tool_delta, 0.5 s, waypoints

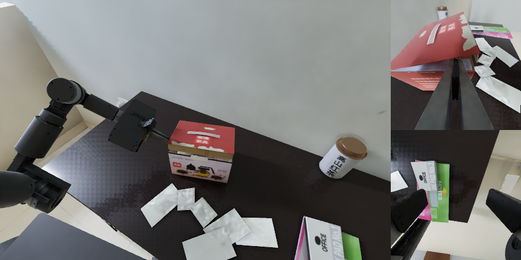R 476 408 68, -2 100 4, 94 3 -33, 86. L -90 463 390, 85 49 -17, -21 2 -98, 0. Base. Head 19 47. Camera 612, 0 73 69, 100 0 0

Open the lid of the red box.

R500500500500500500500 L535458496503500497500 B500500500
